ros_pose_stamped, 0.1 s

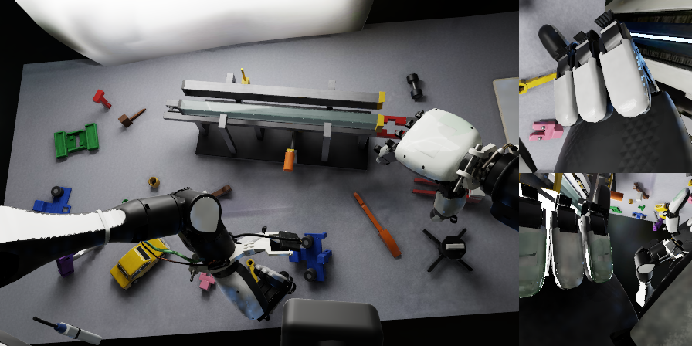R 340 -130 155, -45 51 -74, -74 -67 -1, 94, tips 42 134 71, 46 12 80, 23 76 8, 36 74 -7, 49 74 -22. L 214 75 50, 40 -23 -89, -92 -13 -38, 36, tips 27 -109 64, 26 -47 68, 13 -81 3, 28 -79 -10, 44 -78 -23. Camera 142 22 852, 28 12 -95, 7 -99 -11
right_pose: {position: {x: 0.3402, y: -0.1301, z: 0.1548}, orientation: {x: -0.852, y: 0.377, z: 0.330, w: 0.151}}
right_gripper: {position: 0.0940}
right_thumb: {thumb_x: 0.0423, thumb_y: 0.1339, thumb_z: 0.0713}
right_index: {index_x: 0.0460, index_y: 0.0124, index_z: 0.0801}
right_middle: {middle_x: 0.0232, middle_y: 0.0757, middle_z: 0.0083}
right_ring: {ring_x: 0.0357, ring_y: 0.0744, ring_z: -0.0072}
right_little: {little_x: 0.0489, little_y: 0.0745, little_z: -0.0222}
left_pose: {position: {x: 0.2143, y: 0.0746, z: 0.0495}, orientation: {x: -0.714, y: 0.659, z: -0.231, w: 0.053}}
left_gripper: {position: 0.0364}
left_thumb: {thumb_x: 0.0270, thumb_y: -0.1088, thumb_z: 0.0639}
left_index: {index_x: 0.0263, index_y: -0.0472, index_z: 0.0677}
left_middle: {middle_x: 0.0128, middle_y: -0.0807, middle_z: 0.0025}
left_ring: {ring_x: 0.0284, ring_y: -0.0793, ring_z: -0.0102}
left_little: {little_x: 0.0441, little_y: -0.0780, little_z: -0.0230}

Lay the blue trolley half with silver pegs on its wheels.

right_pose: {position: {x: 0.3402, y: -0.1299, z: 0.1548}, orientation: {x: -0.852, y: 0.377, z: 0.330, w: 0.152}}
left_pose: {position: {x: 0.2188, y: 0.0714, z: 0.0410}, orientation: {x: -0.715, y: 0.658, z: -0.229, w: 0.056}}
left_gripper: {position: 0.0337}
left_thumb: {thumb_x: 0.0270, thumb_y: -0.1089, thumb_z: 0.0639}
left_index: {index_x: 0.0263, index_y: -0.0471, index_z: 0.0677}
